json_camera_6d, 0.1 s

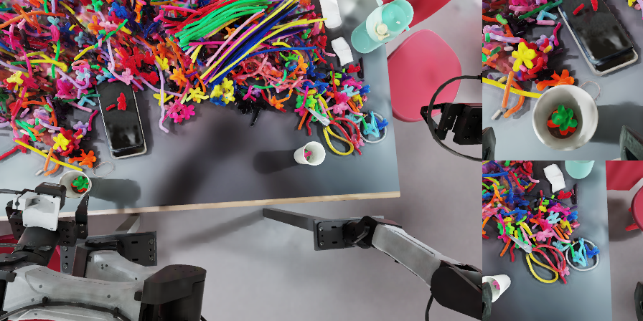R 398 -94 645, -23 -43 87, 97 -4 24, 98. L -353 71 662, -3 -66 75, 96 18 20, 85. Camera 854, 23 -7 -97
{"right": {"position": [0.398, -0.094, 0.645], "rotation": [0.067, -0.904, -0.422, 0.971, -0.039, 0.237], "gripper": 0.098}, "left": {"position": [-0.353, 0.071, 0.662], "rotation": [0.266, -0.732, -0.628, 0.963, 0.181, 0.198], "gripper": 0.085}}

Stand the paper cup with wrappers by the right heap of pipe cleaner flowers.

{"right": {"position": [0.398, -0.094, 0.645], "rotation": [0.067, -0.904, -0.422, 0.971, -0.039, 0.237], "gripper": 0.098}, "left": {"position": [-0.354, 0.063, 0.692], "rotation": [0.290, -0.638, -0.713, 0.956, 0.219, 0.193], "gripper": 0.085}}
